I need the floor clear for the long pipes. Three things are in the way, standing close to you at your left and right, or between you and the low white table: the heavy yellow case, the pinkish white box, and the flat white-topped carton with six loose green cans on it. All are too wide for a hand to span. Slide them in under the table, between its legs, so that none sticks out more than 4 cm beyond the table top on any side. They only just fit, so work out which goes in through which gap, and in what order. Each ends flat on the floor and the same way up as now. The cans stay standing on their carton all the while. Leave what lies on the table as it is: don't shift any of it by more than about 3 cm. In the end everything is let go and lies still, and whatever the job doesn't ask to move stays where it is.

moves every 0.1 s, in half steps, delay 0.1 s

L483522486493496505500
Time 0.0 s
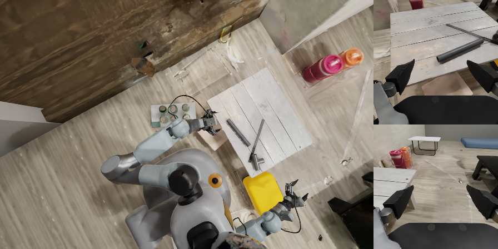C588 R673773173578530555558498418092e540762081 L553772268578560518522501403093e420715202

L466542472488492511500
L458554463485488516500
L473534476490492510500e487466503
L474532474491494508500e486460511
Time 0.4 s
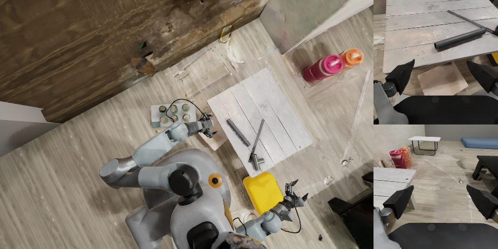C588 R673773173578530555558498418092e540762081 L547780264572567518528495404093e419713198

L464546468487492513500
L459554462483490515500
L474534474490494510500e490470510
L475536477490492510500e490468522
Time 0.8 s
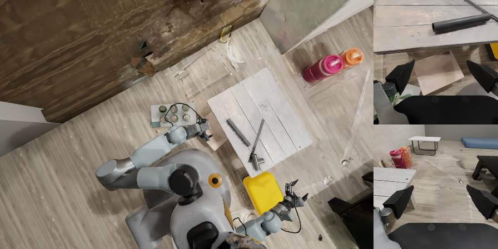C588 R673773173578530555558498418092e540762081 L540788258566574516534490407093e417707198

L467550471487492513500
L462560464486490514500
L474540479490492510500
L479542481490492510500e494482539
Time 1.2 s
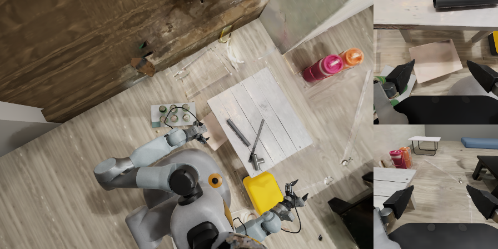C588 R673773173578530555558498418092e540762081 L534797253559580514541485410093e416704201

L478556480488490511500e494484555
L468570469486492514500
L478546480490494510500
L486546486491494508500e503506541
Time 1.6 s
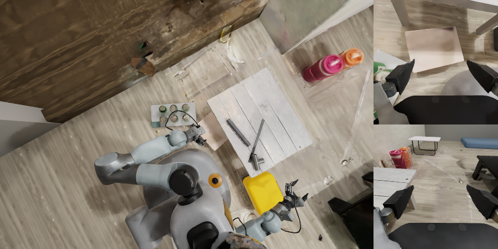C588 R673773173578530555558498418092e540762081 L530807249552585511547482414093e416704207

L486560486488492511500e507512555
L479574481486492514500
L487550487491494508500
L490550490491492508500e512516543
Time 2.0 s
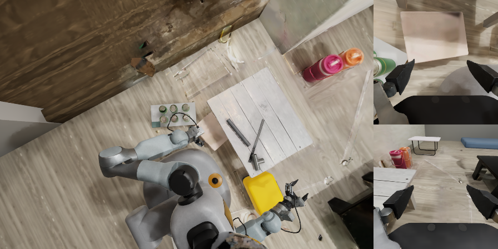C588 R673773173578530555558498418092e540762081 L527818246545589506553479418093e418707214

L490564490488490511500e518522558
L488570490490494512500
L491552492492496509500
L492542494492494507500e516512541
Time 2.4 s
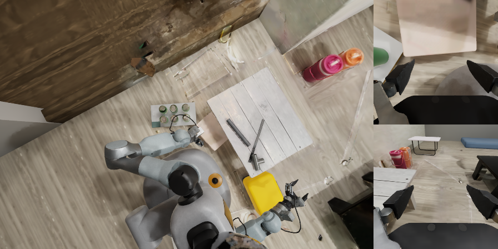C588 R673773173578530555558498418092e540762081 L525830243538592502559477423093e421712222

L495540493493494505500e515506551
L491538495495498506500
L492532494495496506500
L494526498496496505500e514502543
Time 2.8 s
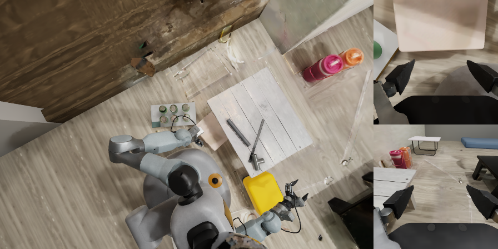C588 R673773173578530555558498418092e540762081 L524837242535594499562476426093e423715228

L497520495e516492557
L496518499499500504500
L495516496
L498514499497498503500e514496534
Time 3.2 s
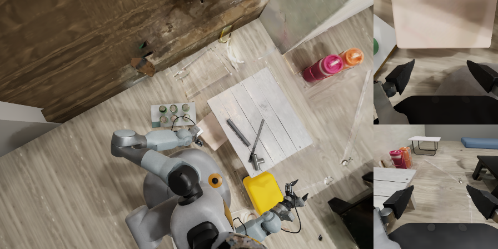C588 R673773173578530555558498418092e540762081 L524841241533594498564476427093e426715235

L497514497e514492543
L497512500497500503500
L497510497
L499504502
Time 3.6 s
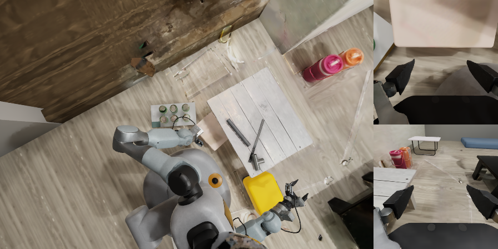C588 R673773173578530555558498418092e540762081 L523843241532595497565476428093e428715240

hold
hold
L500532500
L503560503
L500564503
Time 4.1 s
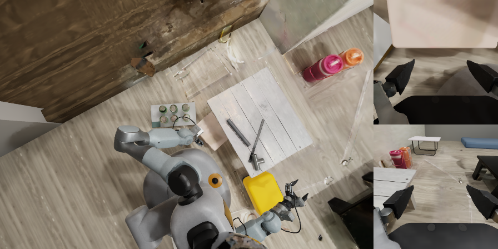C588 R673773173578530555558498418092e540762081 L524847241531595496565476428093e429718240

L501564506e525538507
L505572504e529542505
L502564504
L516538521504500498500
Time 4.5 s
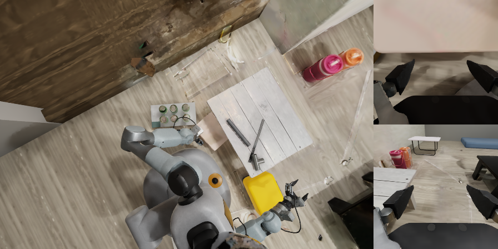C588 R673773173578530555558498418092e540762081 L525860241531595496565476428093e434726240

L534518538508504493500
L549506547513510484500
L554502548516516477500
L555498552519518474500
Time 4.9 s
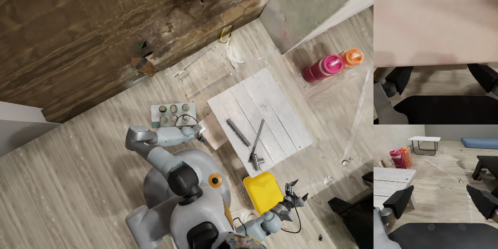C588 R673773173578530555558498418092e540762081 L532863248538592500560475424093e438730240

L557500554519516474500
L559500548517516473500
L563500546517516473500
L537502527510508485500
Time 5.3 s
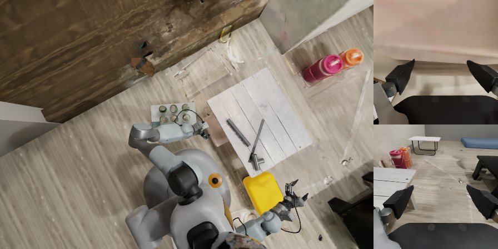C588 R673773173578530555558498418092e540762081 L544863257556583505544475414093e441733242

L540502524507502485500
L558500524510500478500
L548498521508500483500
L546500519508496483500
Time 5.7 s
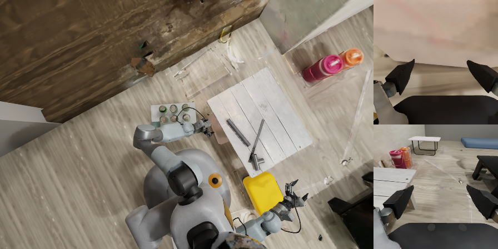C588 R673773173578530555558498418092e540762081 L553863262566574509539476411093e445738241

L561498523510490478500
L549498516505492484500
L546498516507492485500
L560498525512488479500e538548456
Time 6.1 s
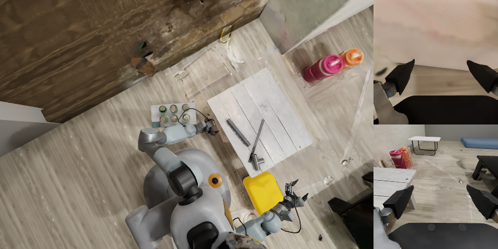C588 R673773173578530555558498418092e540762081 L563863265574565516541476412093e450745236

L549498516508490483500e530540463
L545500521506490487500
L556498532510488485500
L549496522507490488500
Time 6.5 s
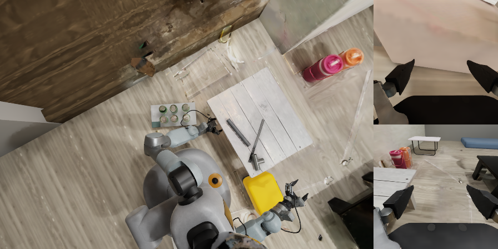C588 R673773173578530555558498418092e540762081 L573863269579555526545476414093e456752230

L544498525506494489500
L552502531507494488500
L545498526505496491500
L541498523503498493500
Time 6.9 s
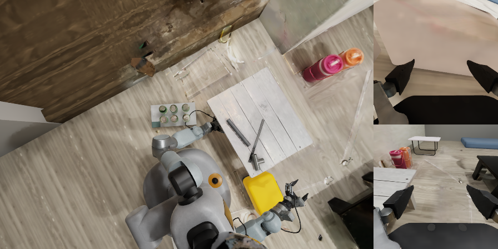C588 R673773173578530555558498418092e540762081 L583862274582547532547476415093e466758228

L538502523504498495500
L547498525504498495500
L529496515
L521498512503500497500
